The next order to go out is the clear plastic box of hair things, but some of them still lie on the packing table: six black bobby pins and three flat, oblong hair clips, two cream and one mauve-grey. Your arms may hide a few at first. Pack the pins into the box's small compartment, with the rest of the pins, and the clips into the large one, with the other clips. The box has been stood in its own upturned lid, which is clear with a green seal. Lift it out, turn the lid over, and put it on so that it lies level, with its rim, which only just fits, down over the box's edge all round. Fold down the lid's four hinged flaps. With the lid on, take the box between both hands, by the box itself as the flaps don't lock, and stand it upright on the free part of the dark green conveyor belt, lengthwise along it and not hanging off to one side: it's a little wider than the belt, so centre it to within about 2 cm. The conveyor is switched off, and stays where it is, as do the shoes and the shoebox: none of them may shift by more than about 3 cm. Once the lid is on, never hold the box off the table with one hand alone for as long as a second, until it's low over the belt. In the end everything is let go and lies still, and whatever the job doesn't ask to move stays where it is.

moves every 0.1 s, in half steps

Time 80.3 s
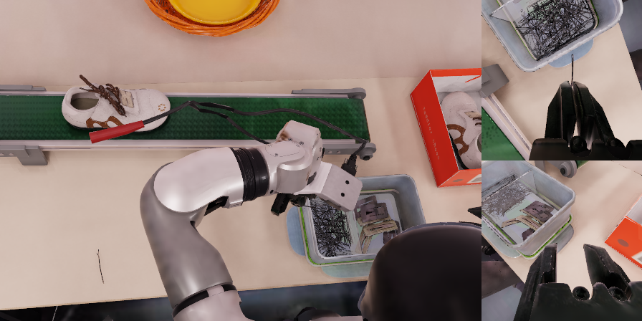C564 R618689322438557554566501575026e622655257 L550685322522597491459501409001e502633307

L603494492498476507499
L581528502500470508499
L541568508502472508499
L511590512502474508499
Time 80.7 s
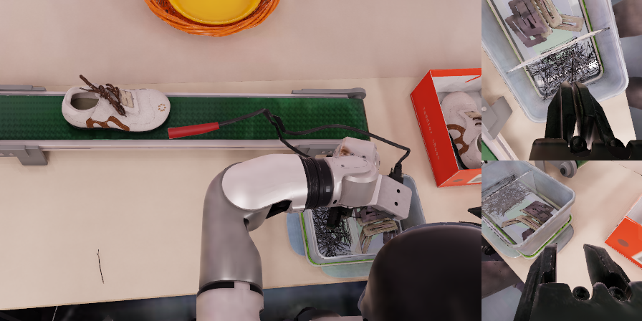C564 R618689322438557554566501575026e622655257 L565691320520597491471497404001e518637309

L491578513504482507499
L491554515505490505499
L495528512505496503514
L497514505505500503511
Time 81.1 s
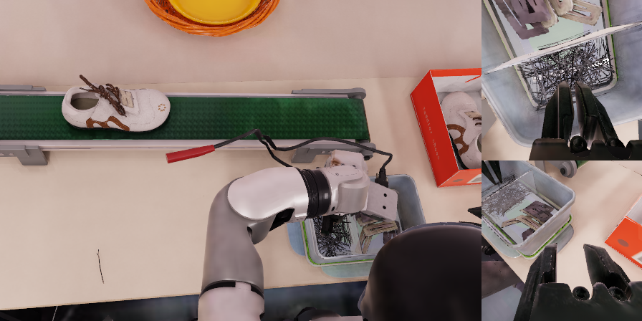C564 R618689322438557554566501575026e622655257 L565700321519598493479497402008e520643308

L497506505505502503507
L495506503
L497504503
L497504503
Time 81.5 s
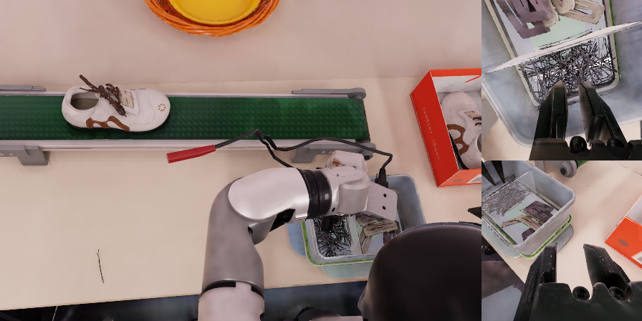C564 R618689322438557554566501575026e622655257 L565700322518598494478498402011e520643308

L496490501503492497500
L498474500505484495500
L484452494507466486500
L470438487509452479500
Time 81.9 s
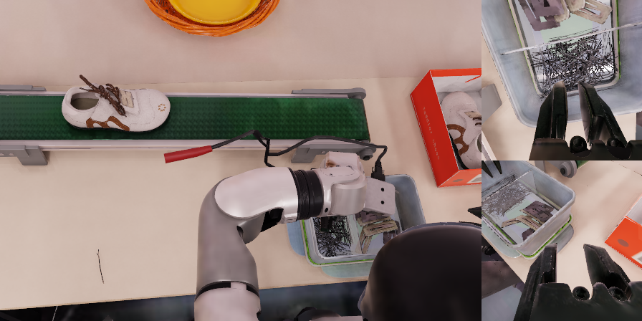C564 R618689322438557554566501575026e622655257 L564697323522598500487503401011e517643308

L434450476512440472500
L412464471515436471500
L390476464515436471500
L397476452512442468500
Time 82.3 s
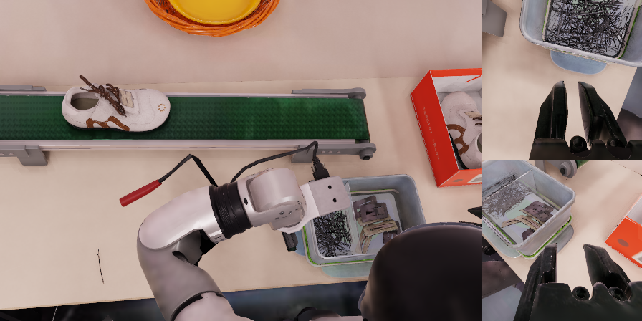C564 R618689322438557554566501575026e622655257 L547693320531593521531511405011e497651301

L393478453512442468500
L397474467517440471500e381482365
L392476472515436480500e396450359
L394478473512434482500
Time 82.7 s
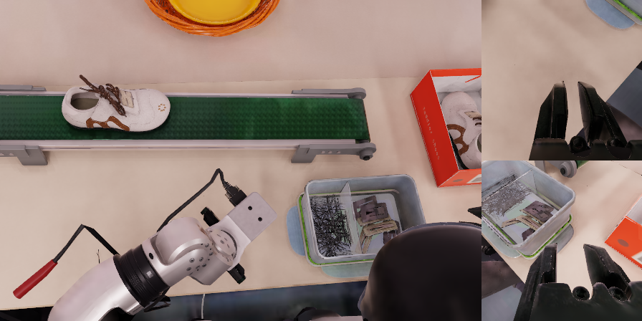C564 R618689322438557554566501575026e622655257 L521692311528588539572508431011e474650272

L395486477510432483500
L389492487513430486500
L386502498516430492500
L379512502517430496500
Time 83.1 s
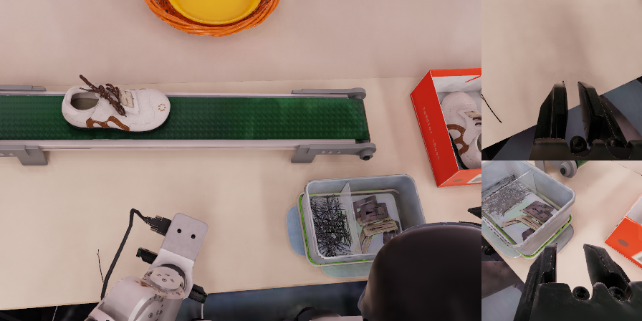C564 R618689322438557554566501575026e622655257 L501695305514586549595502470011e470642249

L373524495512430497505
L369532482506430499505
L387532477501440498500
L402532473500448498500
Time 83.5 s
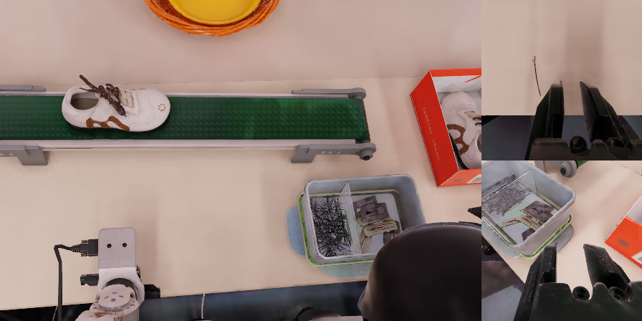C564 R618689322438557554566501575026e622655257 L479700303494583555599500511016e474644238

L432524478498464499500
L454518481498476499500
L478510487498488499500
L493506489
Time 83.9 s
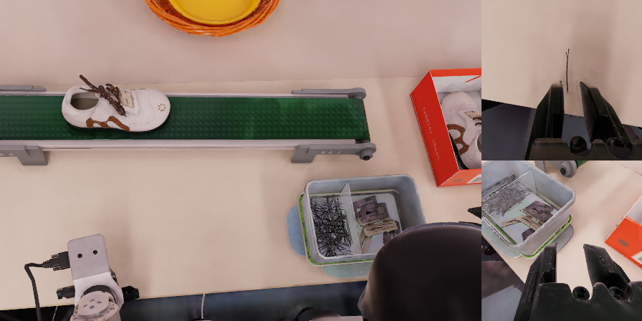C564 R618689322438557554566501575026e622655257 L471703302487584553597500525016e476646237

L499504490
L500502492
L500502492
L502502491
L500502494
